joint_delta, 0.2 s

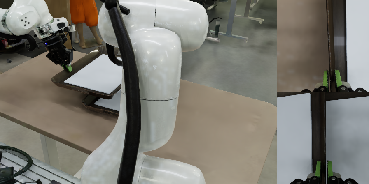R joints 16 16 14 -110 12 143 18, 585 -49 94, 17 30 -94, 9 -95 -29, 9. L joints -28 -12 10 -145 -16 150 -12, 478 221 91, 22 -27 -94, 9 -95 29, 9. Camera -410 -641 704, 74 43 -52, 51 -86 0

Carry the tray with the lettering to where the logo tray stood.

R528533500543476495540492 L518477519485503487529491
